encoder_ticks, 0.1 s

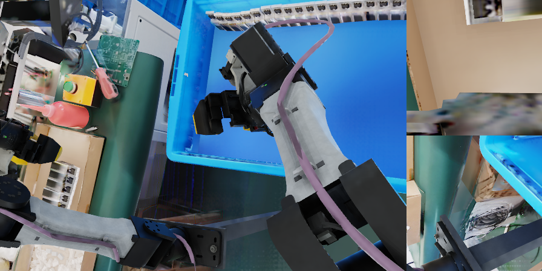R joints 34 104 61 -21 -54 31, 239 92 276, -24 81 -53, 15 -51 -84, 94. L joints 55 114 101 -82 -6 -108, 192 537 305, -14 -1 -99, 29 96 -5, 80. Camera 147 -192 882, 11 48 -87, 6 -88 -47
2435,3231,2742,1807,1438,2400,94,2676,3346,3198,1118,1975,818,80

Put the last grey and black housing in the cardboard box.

2435,3231,2742,1807,1438,2400,94,2688,3397,3278,1072,1919,785,66
